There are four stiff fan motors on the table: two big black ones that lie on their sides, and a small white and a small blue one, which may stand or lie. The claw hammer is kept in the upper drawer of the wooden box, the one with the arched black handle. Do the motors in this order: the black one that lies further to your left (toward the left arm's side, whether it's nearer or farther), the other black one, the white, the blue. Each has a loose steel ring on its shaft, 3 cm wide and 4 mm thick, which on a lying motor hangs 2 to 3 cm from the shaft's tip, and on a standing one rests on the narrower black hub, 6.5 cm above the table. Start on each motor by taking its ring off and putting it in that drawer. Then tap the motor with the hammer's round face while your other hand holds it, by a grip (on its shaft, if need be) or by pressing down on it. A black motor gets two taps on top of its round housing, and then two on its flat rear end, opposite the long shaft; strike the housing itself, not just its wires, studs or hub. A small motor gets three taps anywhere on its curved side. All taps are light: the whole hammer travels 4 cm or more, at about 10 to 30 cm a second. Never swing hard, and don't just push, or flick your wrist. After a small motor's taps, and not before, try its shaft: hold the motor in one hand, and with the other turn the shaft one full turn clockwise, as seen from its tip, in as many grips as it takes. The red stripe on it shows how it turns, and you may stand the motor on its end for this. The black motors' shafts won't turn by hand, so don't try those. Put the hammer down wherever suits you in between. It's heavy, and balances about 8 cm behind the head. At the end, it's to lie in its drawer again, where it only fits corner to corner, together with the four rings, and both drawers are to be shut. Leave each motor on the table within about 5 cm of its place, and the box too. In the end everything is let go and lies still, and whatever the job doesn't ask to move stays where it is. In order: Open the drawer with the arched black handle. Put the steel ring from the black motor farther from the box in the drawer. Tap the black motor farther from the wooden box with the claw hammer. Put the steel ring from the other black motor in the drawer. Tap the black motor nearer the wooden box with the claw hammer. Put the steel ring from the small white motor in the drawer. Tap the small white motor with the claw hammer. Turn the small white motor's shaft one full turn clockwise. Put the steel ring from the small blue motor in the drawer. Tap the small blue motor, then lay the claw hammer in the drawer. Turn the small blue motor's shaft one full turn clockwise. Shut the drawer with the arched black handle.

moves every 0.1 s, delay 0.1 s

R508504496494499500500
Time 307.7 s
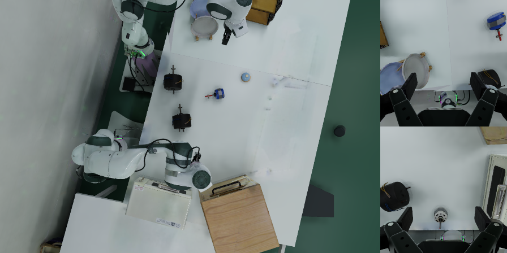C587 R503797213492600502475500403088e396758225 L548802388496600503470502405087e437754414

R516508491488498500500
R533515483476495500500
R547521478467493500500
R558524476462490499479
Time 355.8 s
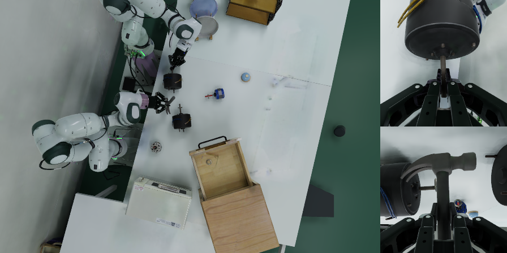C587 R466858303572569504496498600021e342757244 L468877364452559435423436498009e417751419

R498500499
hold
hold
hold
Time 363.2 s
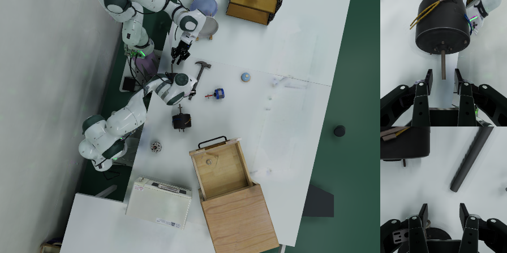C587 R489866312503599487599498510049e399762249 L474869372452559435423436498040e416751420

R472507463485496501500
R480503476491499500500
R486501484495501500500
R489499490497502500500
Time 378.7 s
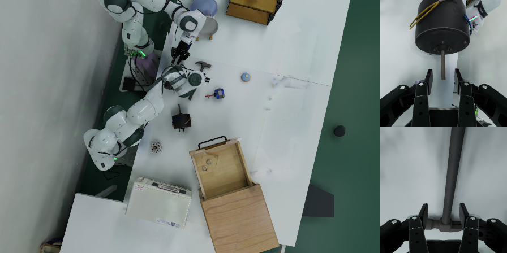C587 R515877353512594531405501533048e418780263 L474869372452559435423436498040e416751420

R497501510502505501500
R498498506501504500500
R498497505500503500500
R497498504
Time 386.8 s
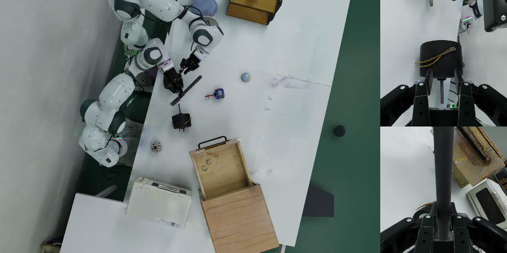C587 R487834308551527418455427448021e394770272 L488857348435560454433426498040e435755412

R476473458461475499490 L523505430512514514500
R474479459460477498490 L517510429511514513500
R473483459460478497490 L512514429511513512500
R475487463463480496490 L507520431510512512500
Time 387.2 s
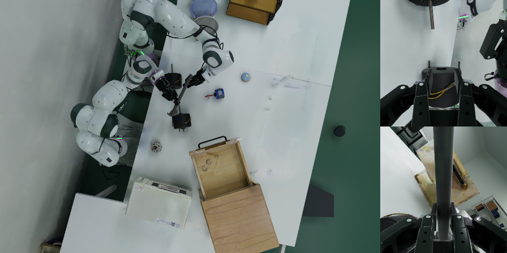C587 R480833296567494426460413471021e388764267 L492859326424557470441420497040e453764401

R477490467466482496490 L503524432510512511500
R482489476474486496490 L501526441509510510500
R486487483482490497490 L500526449508509508500
R491484492490493498490 L502519464505507507500
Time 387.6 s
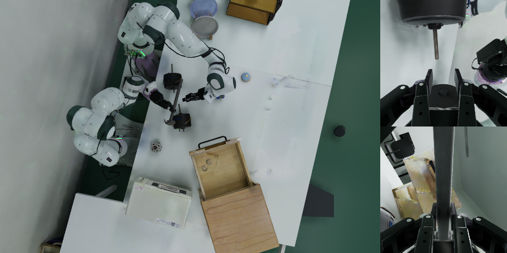C587 R475836287576471441459409492021e385763265 L490867306417553483447415493040e465778389

R494481498495496499490 L504512476503505505500
R496480501498497499490 L507503489502503504500
R497480502 L508497497501502503500
R498481502 L507494502
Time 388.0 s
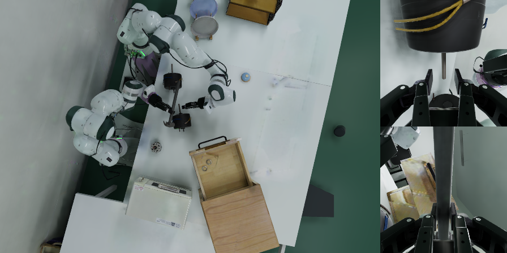C587 R474836286577469444459409494021e384762264 L490872299415551488450414492040e470787382

R498482501 L504494503
R498485500 L503494504
R499489499 L502495504
R500494499 L502496503
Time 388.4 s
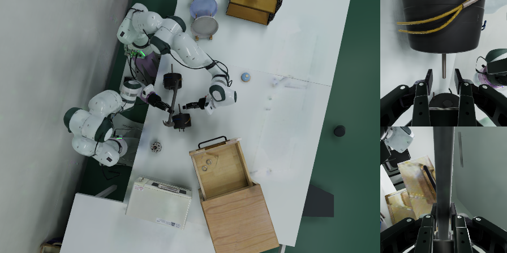C587 R474832286577468446458410493021e383761263 L490871299414551489450414492040e471788382

L502498503
R502502501 L501499502
R503504502
R502504502
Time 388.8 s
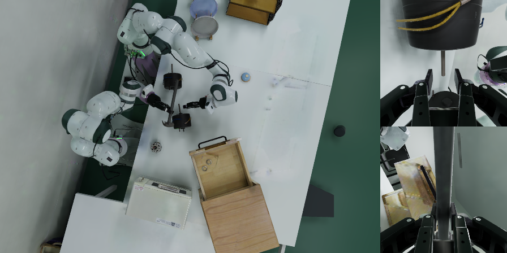C587 R473830286577467446458410495021e381760261 L491870300414550489451413493040e472789382

R502504502
R502504502
R502503502
R501503501
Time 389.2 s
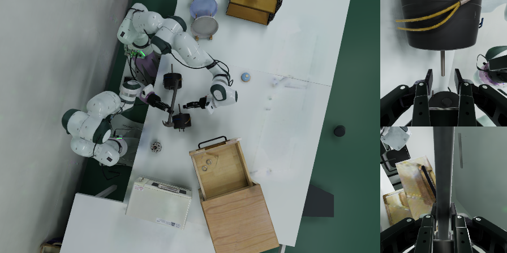C587 R474831286578468446459409494021e382760261 L491870300414549489451413493040e472789383

R501502501
R501501501
hold
hold
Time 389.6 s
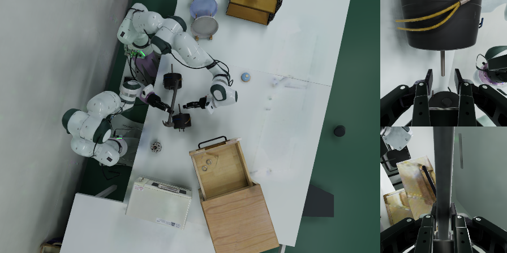C587 R474831286578468446459409494021e382760261 L491870300414549489451413493040e472789383

hold
hold
hold
hold
hold
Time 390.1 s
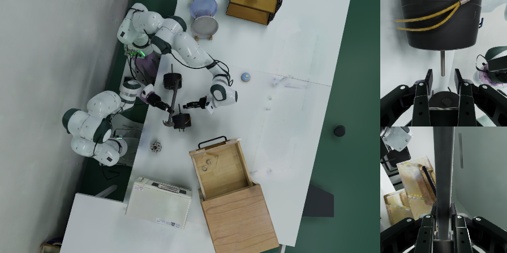C587 R474831286578468446459409494021e382760261 L491870300414549489451413493040e472789383

hold
R502500500498497502490 L497501500499499499500
R504500501497493504490 L495502500499498499500
R506500503495487508490 L488505500499496499500
R507499502493483511490 L482507500499495499500
R503497498494485511490 L475510498499495499500
R499494494495488509490 L469511496498496500500
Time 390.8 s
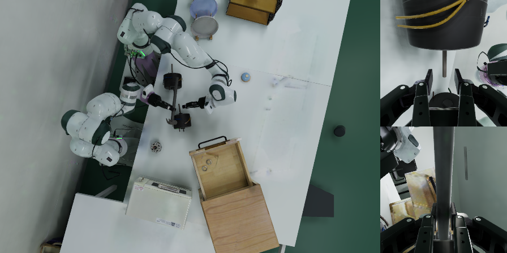C587 R478833290586471459466406494021e380758258 L488873300414550488451413491040e471787383

R496494492497492506490 L470511495498497500500
R495495493498495504490 L472510494498497499500
R496496493498497503490 L479507495498497499500
R497497494499498502490 L484504495498497499500
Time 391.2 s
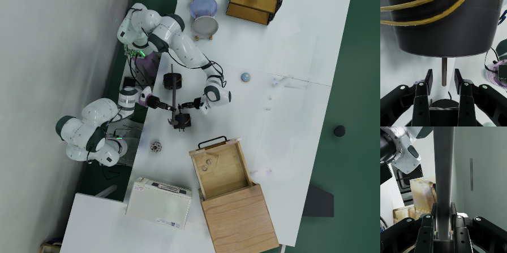C587 R477832289590474464470405494021e377756252 L481876300414549488451413491040e469785383

R497498495 L489501496498497499500
R498498495 L493499496497497499500
R498498495 L495498495497497499500
R498497497 L495498495497497499500
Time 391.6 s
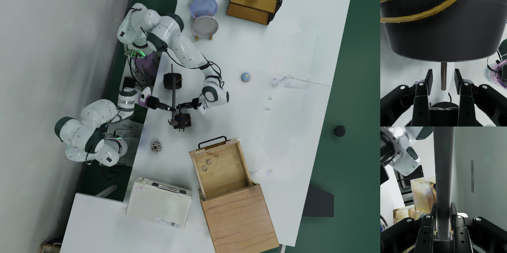C587 R477832289590475465471404495021e376755251 L480877300414550488451413491040e468784383

R498497498 L496498495498497499500
R498499500 L496499495498497499500
R499500502 L496499497498498500460
R500501502 L497499498499498500460
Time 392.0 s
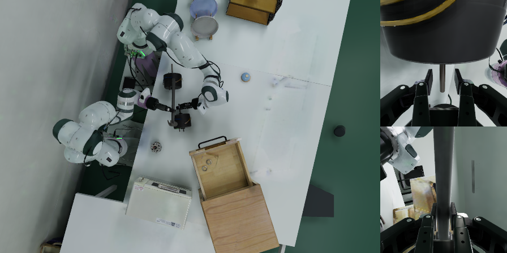C587 R476831288591475466471404494021e374755249 L479877299414550486451413491039e467783383

R501501502 L498500499499499500461
R501501501 L500500500500500499476
R501501501 L499497500500500500490
R501501501 L499496500500501500490
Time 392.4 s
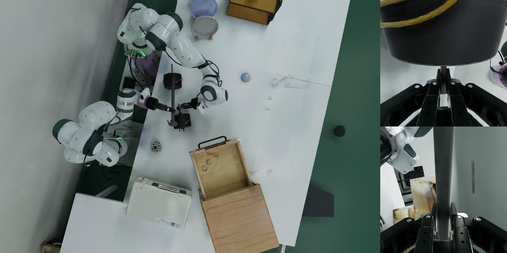C587 R476831288591475466471404494021e374755249 L479877299415550484451413491009e466782384

R501501501 L499496500500501500490
R501501501 L499496500
R501501501 L499497500
R501501501 L499497500
R501501501 L499497500
R501501501 L499497500
L499497500
L499497500
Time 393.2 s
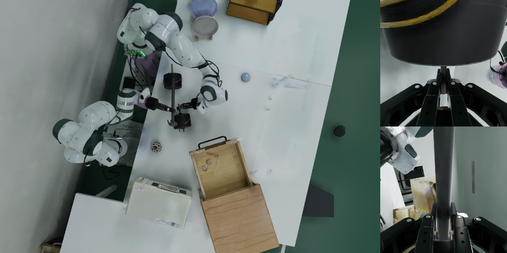C587 R476832288591475466472404495021e375755249 L479877298415550485450414491009e466782384

L499497500
L499497500
L499497500
L500497500
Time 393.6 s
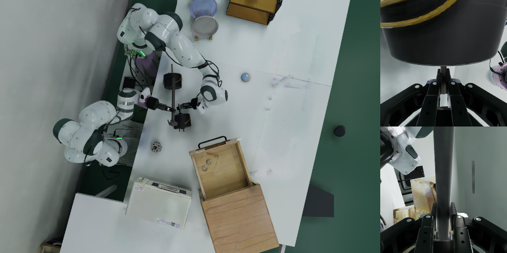C587 R477832288591475466472404495021e376755250 L478877298415551485450414491009e466782383

L500497501
L500497501
L500498501
L500498501
R503518498500498500490 L500498501
R507536497499496500490 L500498501
R511549498500496499490 L500498501
R513555499500496499490 L500498501
R514554500 L501499502
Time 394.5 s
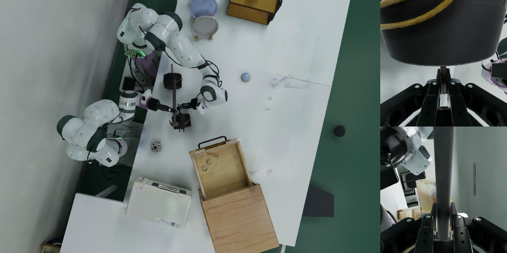C587 R479842288592476469473404495021e380758255 L478877298415551485450414491009e466782383

R515550503 L501499502
R505510502 L501499502
R494477498503500499490 L501500502
R485452495505499501490 L501500502
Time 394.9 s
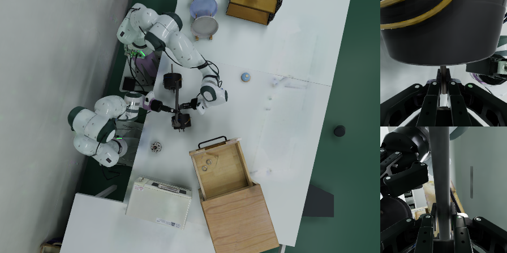C587 R481848289591472470470405498021e385761261 L478877298415551485450414491009e466782383

R478429493504499502490 L501500502
R485463491503500502490 L501500502
R495506489502500503490 L501500502
R503541488501500503490 L501500502
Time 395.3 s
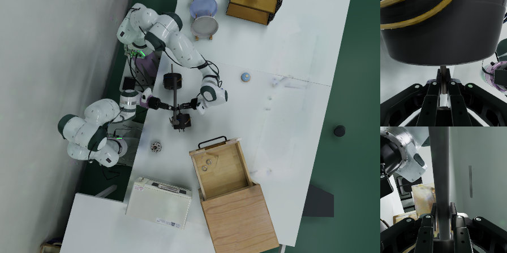C587 R478834290591472470469405494021e380757255 L478877298415551485450414491009e466782383

R510560492500501503490 L501500502
R513562497 L501500502
R515557502 L501500502
R504514502 L501500502
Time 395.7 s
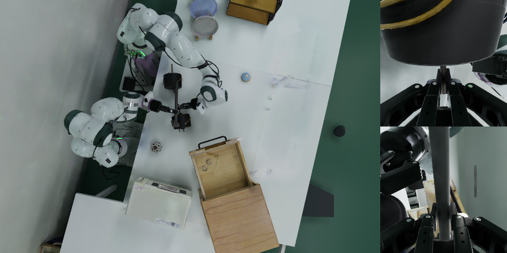C587 R481848288591474469471404497021e384760260 L478877298415551485450414492009e466782383

R494480499503499500490 L501500502
R486455497505498502490 L501500502
R478432494505498502490 L501500502
R489438485508498505490 L501500502
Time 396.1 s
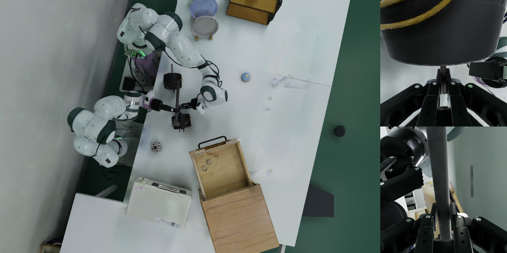C587 R481842290591472469469405495021e383760258 L478877298415551485450414492009e466782383

R502455476512498508490 L501500502
R523475463522498513490 L501500502
R540487456529497517490 L501500502
R544495453534495518490 L501501502
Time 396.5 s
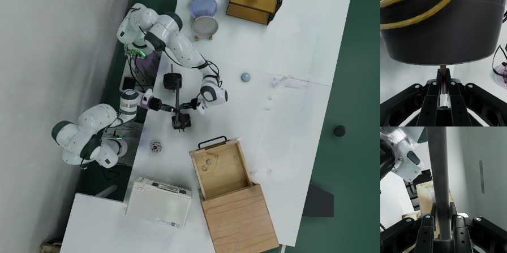C587 R486831284594487467480404479021e371754242 L478876298415550485450414492009e466782383

R541497454538495517490 L501501502
R531503456541495517490 L501501502
R522509460542495516490 L501501502
R513516461542495516490 L501501502
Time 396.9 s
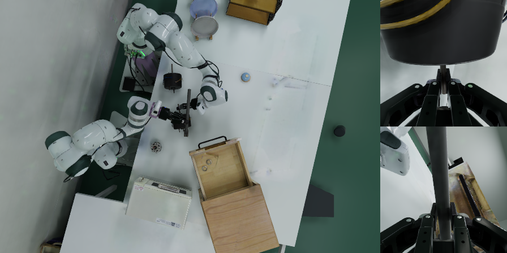C587 R500832269594517470498417445021e363753228 L478876298415550485450414492009e466782383

R506522462543496515490 L501501502
R498528462543496516490 L501501502
R492532463543497516490 L501501502
R484537463543498516490 L501501502
